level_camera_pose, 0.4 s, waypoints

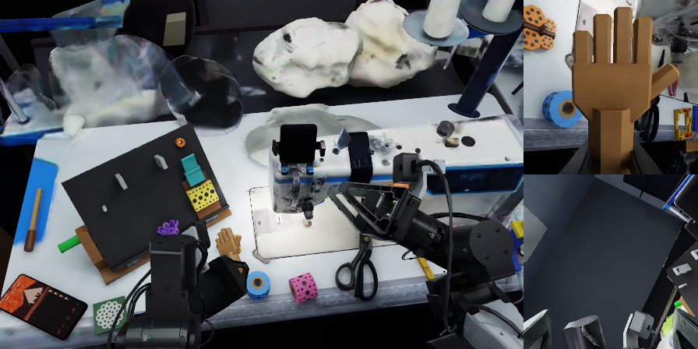R 117 509 332, -88 -27 39, -5 87 48, 78. L -41 662 276, 42 66 62, 73 -66 20, 21. Camera 820, 0 81 58, 100 0 0
R529627333412473539495587548078 L490665319542566562573434520021

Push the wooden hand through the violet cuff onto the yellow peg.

R533625326402484515495584554078 L501652320568532566551414490008
